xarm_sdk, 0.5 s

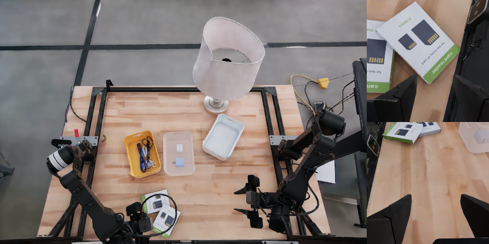R -218 -204 103, 5 77 -64, 100 -8 -2, 55. L -315 141 67, 4 -49 -87, -95 -28 11, 40. Camera -313 4 1036, 43 0 -90, 0 -100 0
right.set_servo_cartesian([-218.4, -204.3, 103.4, -177.8, -50.1, 83.7])
right.set_gripper_position(584)
left.set_servo_cartesian([-315.4, 141.3, 66.8, 172.6, -28.4, -70.2])
left.set_gripper_position(427)

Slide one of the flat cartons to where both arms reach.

right.set_servo_cartesian([-218.5, -204.3, 103.3, -177.9, -50.0, 83.8])
right.set_gripper_position(592)
left.set_servo_cartesian([-312.7, 142.2, 24.9, 172.9, -28.5, -70.1])
left.set_gripper_position(438)
